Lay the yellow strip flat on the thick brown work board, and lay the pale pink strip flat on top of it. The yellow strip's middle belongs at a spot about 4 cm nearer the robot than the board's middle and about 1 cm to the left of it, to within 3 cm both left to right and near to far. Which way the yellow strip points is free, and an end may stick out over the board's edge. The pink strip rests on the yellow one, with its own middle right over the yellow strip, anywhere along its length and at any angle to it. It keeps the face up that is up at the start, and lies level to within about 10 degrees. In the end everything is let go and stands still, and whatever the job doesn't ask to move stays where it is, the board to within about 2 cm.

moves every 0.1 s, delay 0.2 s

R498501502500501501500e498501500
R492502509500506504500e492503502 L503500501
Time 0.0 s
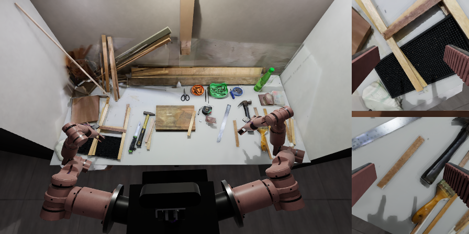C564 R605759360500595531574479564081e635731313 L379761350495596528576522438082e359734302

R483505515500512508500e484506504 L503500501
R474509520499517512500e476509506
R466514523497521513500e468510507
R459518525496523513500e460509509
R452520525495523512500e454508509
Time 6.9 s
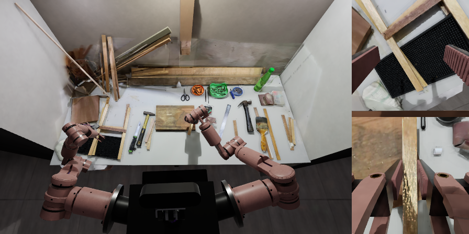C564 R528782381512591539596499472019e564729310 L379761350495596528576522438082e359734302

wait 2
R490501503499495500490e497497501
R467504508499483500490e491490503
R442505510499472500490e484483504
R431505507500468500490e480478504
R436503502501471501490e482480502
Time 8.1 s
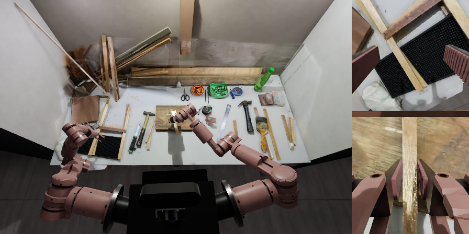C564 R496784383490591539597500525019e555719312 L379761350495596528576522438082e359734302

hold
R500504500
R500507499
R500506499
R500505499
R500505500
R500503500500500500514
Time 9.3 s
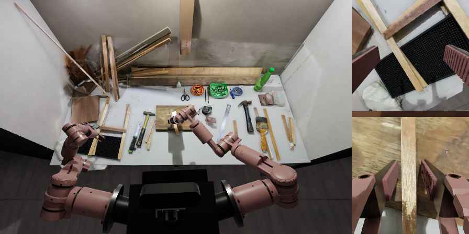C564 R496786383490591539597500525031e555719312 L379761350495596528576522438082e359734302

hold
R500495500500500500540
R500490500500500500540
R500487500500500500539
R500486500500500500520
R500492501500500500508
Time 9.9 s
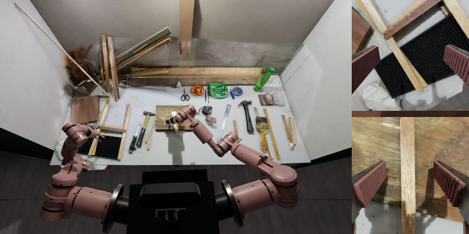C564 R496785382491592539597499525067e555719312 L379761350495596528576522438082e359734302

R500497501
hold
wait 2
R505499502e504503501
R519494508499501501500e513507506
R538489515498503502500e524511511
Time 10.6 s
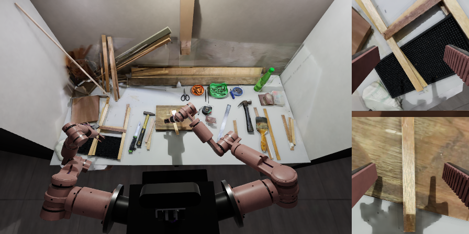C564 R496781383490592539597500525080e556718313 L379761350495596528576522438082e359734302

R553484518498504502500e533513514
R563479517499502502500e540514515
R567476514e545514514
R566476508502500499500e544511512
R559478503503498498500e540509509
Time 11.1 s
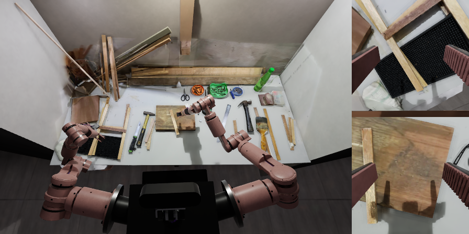C564 R520773390488592536597504522080e570723319 L379761350495596528576522438082e359734302

R546483499502497497500e532506506
R529489499e519502503
R511495500e508501501
R502500500
hold
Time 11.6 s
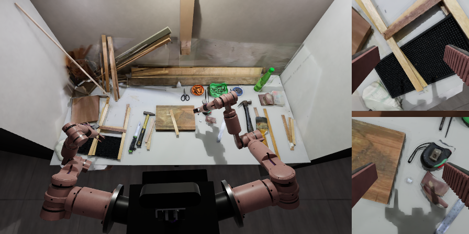C564 R543764392490592538597500525080e586727324 L379761350495596528576522438082e359734302

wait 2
L507503503500498498500e505502501
L528513511499493494500e518507504
L555524519497487490500e536511507
L579529525497484488500e552513509
L596529527499484489500e563511508
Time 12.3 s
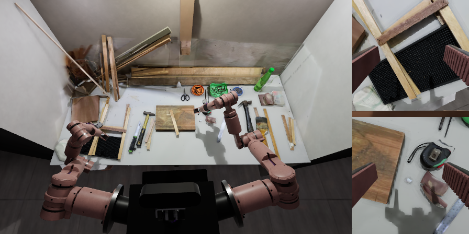C564 R543764392490592538597500525080e586727324 L387765354499596527581516444082e365736303

L606523524502485491500e568506506
L607513520505488492500e567501503
L599503515507492494500e561496499
L580496509507495495500e548494498
L550494504506498497500e529495498
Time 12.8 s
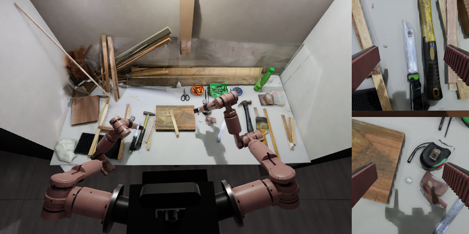C564 R543764392490592538597500525080e586727324 L442776370508594534596502472082e396740307

L519496501e511498499
L503499500
L500500500
hold
hold
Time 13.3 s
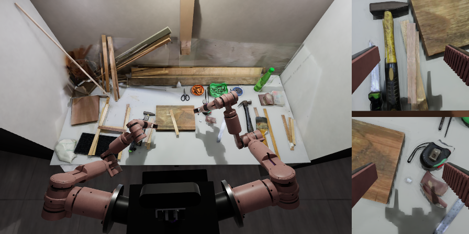C564 R543764392490592538597500525080e586727324 L455775371510592539596501473082e407738307

L499502499500500500460
L498504498500500500460
L499505497499500500460
L499505497500500500479
L499504498500500500494
L499504498
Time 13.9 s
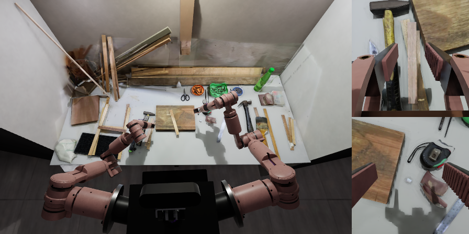C564 R543764392490592538597500525080e586727324 L454776371510592539596501473035e407739306

L499504499
L499504499
L500503499
L500502500
L500502500
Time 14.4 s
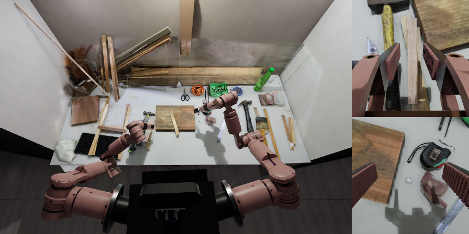C564 R543764392490592538597500525080e586727324 L454778370510592539596501473032e406740305

L500502500
L500503500
L500503500
L500503499
L500502499
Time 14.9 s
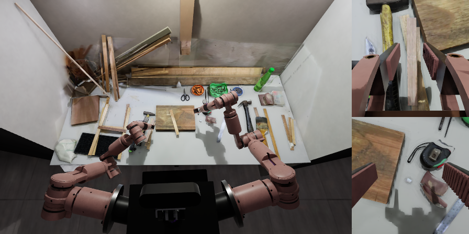C564 R543764392490592538597500525080e586727324 L454779370510592539596501473032e406740305

L500502500
L500503500
L500503500
L499503500
hold
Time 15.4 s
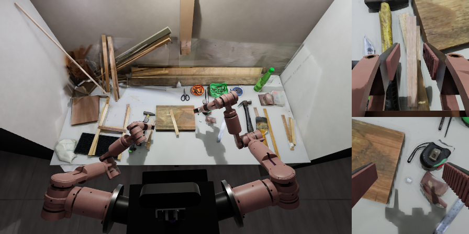C564 R543764392490592538597500525080e586727324 L454780370510592539596501473032e405741304

hold
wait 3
L500506500
L500512500
L500514500
L500513500
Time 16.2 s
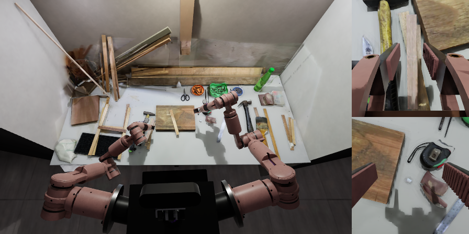C564 R543764392490592538597500525080e586727324 L454783370510591539596501473032e404742303

L500512499
L500510499
L500507500
L499505500
L499502500500500500482
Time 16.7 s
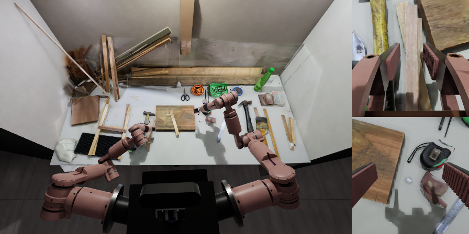C564 R543764392490592538597500525080e586727324 L454788370510592539596501473032e403743301

L500501500500500500482
L500500500500500500488
hold
hold
hold
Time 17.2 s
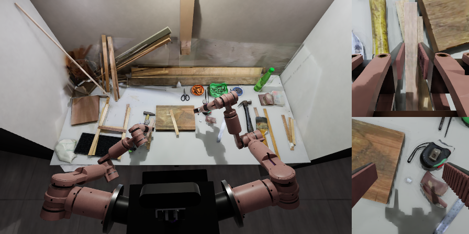C564 R543764392490592538597500525080e586727324 L454789370510591539596501473019e403744301

L500494500500500500506
L500488500
L500487499
L501485500
L501485501
L501485501
L501491500
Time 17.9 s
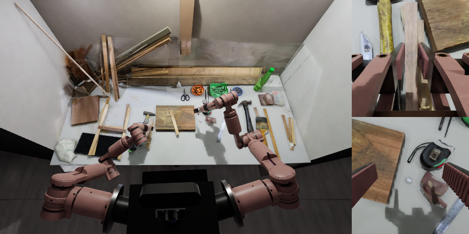C564 R543764392490592538597500525080e586727324 L453784370509592539597502474019e404742303

L501497500
hold
hold
L502500501e501499500
L510501505500503500500e504496503
L521501510500506500500e509492507
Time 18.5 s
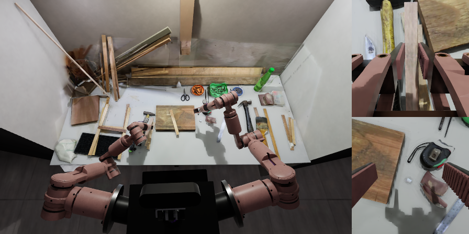C564 R543764392490592538597500525080e586727324 L453781370509592539597501474019e405741304

L530500513500508501500e514487511
L536500515501510501500e517483513
L540499516501511500500e519480513
L542499515500511500500e521477514
L543499514500512500500e523474514
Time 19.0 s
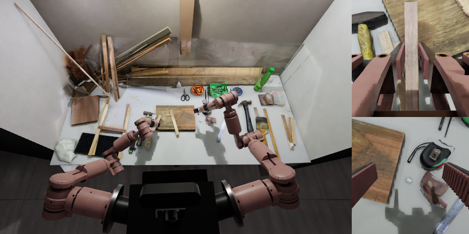C564 R543764392490592538597500525080e586727324 L469782377515592537591503459019e412733310

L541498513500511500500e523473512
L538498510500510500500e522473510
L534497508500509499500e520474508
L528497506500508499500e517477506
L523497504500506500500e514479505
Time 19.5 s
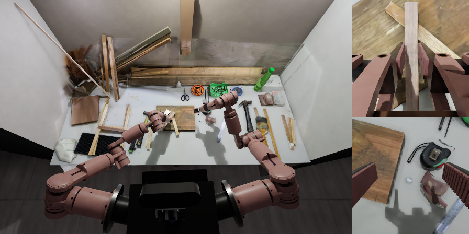C564 R543764392490592538597500525080e586727324 L488782384521592534582502442019e422722315

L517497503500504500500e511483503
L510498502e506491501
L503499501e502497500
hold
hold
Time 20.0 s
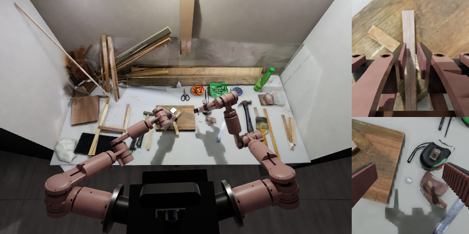C564 R543764392490592538597500525080e586727324 L497781386525592531577501436015e428714318

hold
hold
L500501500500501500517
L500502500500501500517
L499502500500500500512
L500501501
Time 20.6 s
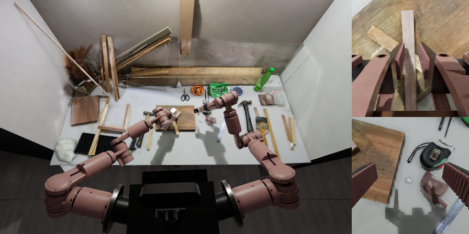C564 R543764392490592538597500525080e586727324 L497781386525592531576501435025e428714318

L500502501e495497505
L500503500e494498506
L498503501
L499502501
L499502500
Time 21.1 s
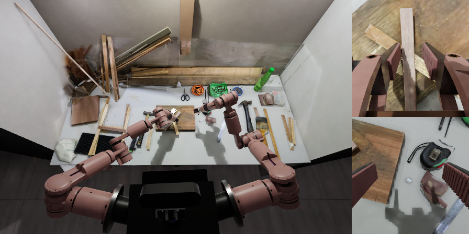C564 R543764392490592538597500525080e586727324 L497783386525592531576501435031e426713319

L500502500
hold
Le496497504
Le496498504
hold
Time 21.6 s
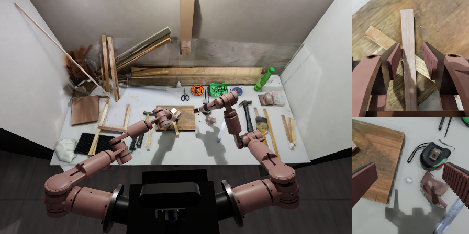C564 R543764392490592538597500525080e586727324 L497783386525592531576501435031e426713319

hold
hold
hold
hold
hold
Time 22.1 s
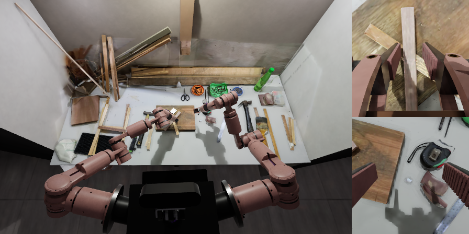C564 R543764392490592538597500525080e586727324 L497783386525592531576501435031e425713320

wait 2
L500503500
L499505501
L499504501
L500503500
L500504500
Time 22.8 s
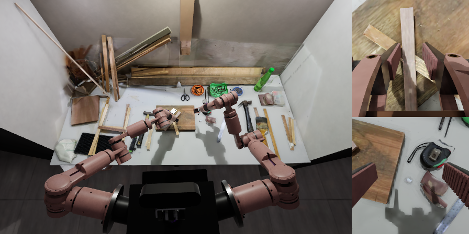C564 R543764392490592538597500525080e586727324 L497784386525591531576501435031e425713320

L500502500500500500481
L500501499500500500481
L500500500500500500487
L500500500500500500494e497498503
L500500500500500500494
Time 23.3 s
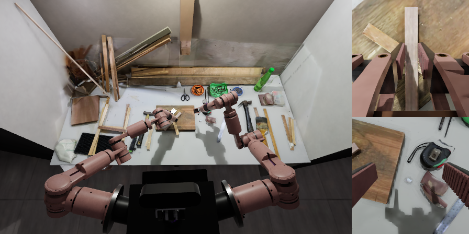C564 R543764392490592538597500525080e586727324 L497785386525591532576501435018e425713320

L499500500500500500494
L500496500500500500504
L500493500
L501495500
L502498500
